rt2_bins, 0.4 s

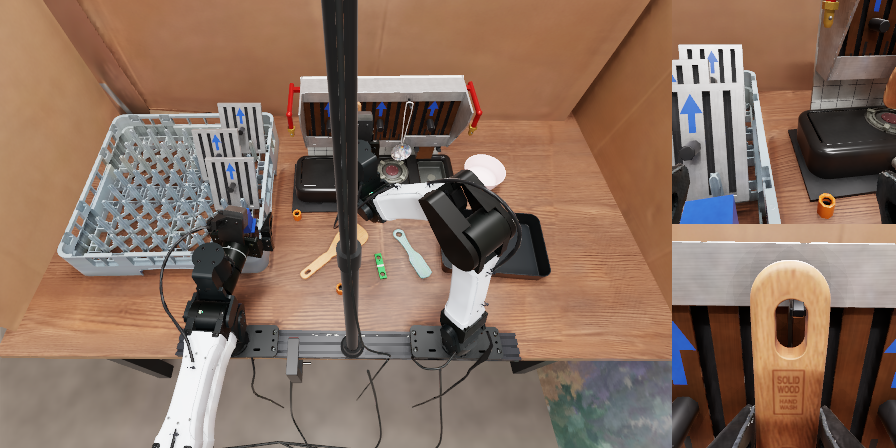R 462 -24 249, 100 1 -2, 1 -100 1, 26. L 242 214 194, 98 -19 -8, -18 -98 2, 88. Camera -196 12 880, 52 1 -86, 1 -100 -1

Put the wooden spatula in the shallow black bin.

0 120 127 128 128 128 128 255 128 128 128 128 128 128 0
